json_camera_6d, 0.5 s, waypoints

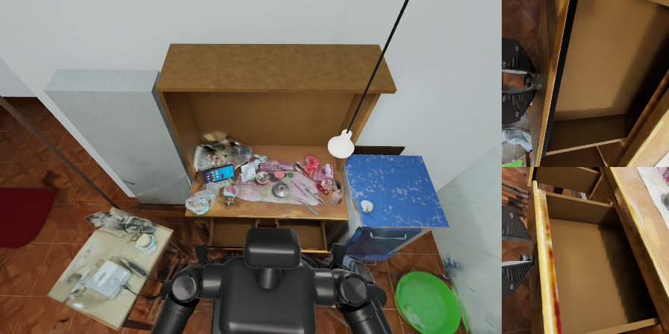R 255 425 1220, -43 -4 90, 87 26 43, 25. L -84 435 1270, 53 -2 85, 81 -29 -51, 20. Camera 1230, -2 -54 -84
{"right": {"position": [0.255, 0.425, 1.220], "rotation": [0.252, -0.965, 0.080, 0.866, 0.261, 0.427], "gripper": 0.025}, "left": {"position": [-0.084, 0.435, 1.270], "rotation": [-0.262, -0.955, 0.138, 0.808, -0.295, -0.509], "gripper": 0.020}}

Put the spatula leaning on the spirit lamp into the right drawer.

{"right": {"position": [0.234, 0.365, 1.214], "rotation": [0.054, -0.999, -0.009, 0.944, 0.048, 0.327], "gripper": 0.020}, "left": {"position": [-0.084, 0.435, 1.270], "rotation": [-0.262, -0.955, 0.137, 0.807, -0.295, -0.511], "gripper": 0.006}}
